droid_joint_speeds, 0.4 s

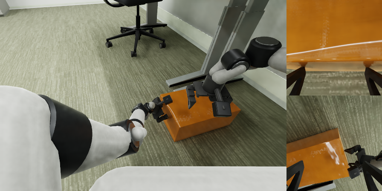R joints -43 67 -41 -123 -25 -50 -82, 405 -165 385, 1 2 -100, 1 100 2, 89. L joints -14 -23 14 -42 -69 -12 -45, 601 -79 111, 33 -65 -68, -94 -30 -17, 89. Torso joints 58. Base. Camera 63 59 776, 71 -1 -70, 0 -100 2

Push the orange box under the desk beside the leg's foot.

[0.00, 0.00, 0.00, 0.00, 0.00, 0.00, 0.00, 0.01, 0.00, 0.00, 0.00, 0.00, 0.00, 0.00, 0.00, 0.01, 0.000, 0.006, -0.050, 0.012]
